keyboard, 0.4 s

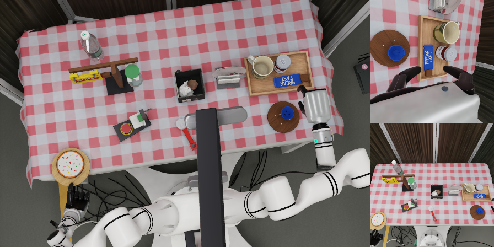R 405 1590 369, -27 84 48, -15 -53 84, 39, tips 2 70 130, 4 130 137, -8 89 82, -26 88 79, -46 93 78. L -438 1803 76, -13 -1 99, 0 100 0, 5, tips -3 80 128, -1 111 134, 9 85 83, 27 86 78, 45 93 75. Camera 1814, 0 99 17, 100 0 0

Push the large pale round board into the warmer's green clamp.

R> z5 L> r16 x5
